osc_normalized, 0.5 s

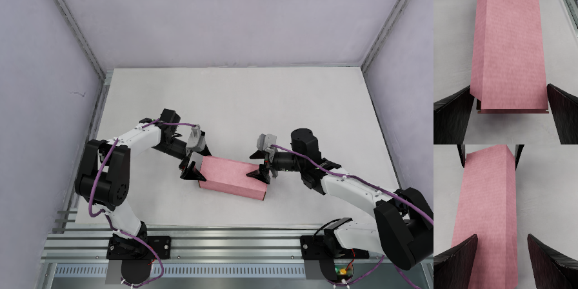R 230 -55 117, 21 92 -33, 98 -21 4, 58. L 240 87 89, -24 -89 -39, -97 22 10, 84. Camera -167 21 946, 50 4 -87, 0 -100 -4

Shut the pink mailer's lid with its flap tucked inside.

[-0.010, 0.005, 0.004, -0.001, -0.004, 0.008, -0.37, 0.001, -0.001, 0.001, 0.002, 0.007, 0.002, -1.00]
